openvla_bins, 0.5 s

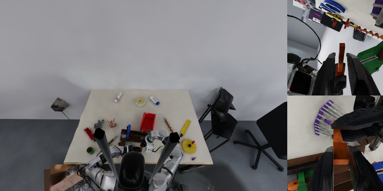R -10 388 903, -52 66 54, -85 -36 -38, 15. L -27 423 910, 96 6 27, -22 -40 89, 15. Camera 1061, 1 -65 -76

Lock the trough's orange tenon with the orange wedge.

121 146 120 98 125 156 0 96 120 118 113 126 118 172
